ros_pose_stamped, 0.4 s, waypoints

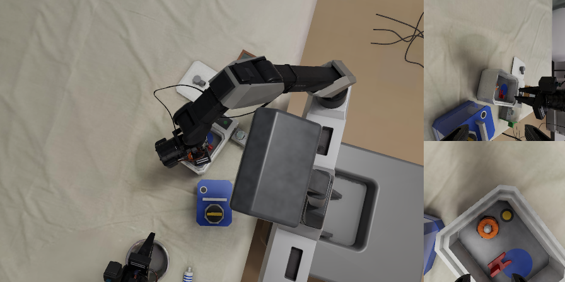R 313 -55 146, -1 -1 -100, 56 -83 1, 31. L 346 219 274, 1 -76 -64, -1 -64 76, 45. Camera 235 71 1062, 5 -17 -98, -96 -28 0
right_pose: {position: {x: 0.3130, y: -0.0552, z: 0.1456}, orientation: {x: 0.956, y: 0.293, z: -0.007, w: 0.005}}
right_gripper: {position: 0.0311}
left_pose: {position: {x: 0.3458, y: 0.2194, z: 0.2742}, orientation: {x: 0.907, y: -0.003, z: 0.004, w: 0.422}}
left_gripper: {position: 0.0455}

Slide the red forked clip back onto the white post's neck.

right_pose: {position: {x: 0.2734, y: -0.0842, z: 0.1177}, orientation: {x: 0.997, y: -0.075, z: -0.003, w: 0.007}}
right_gripper: {position: 0.0212}
left_pose: {position: {x: 0.3458, y: 0.2193, z: 0.2743}, orientation: {x: 0.907, y: -0.003, z: 0.004, w: 0.422}}
left_gripper: {position: 0.0465}
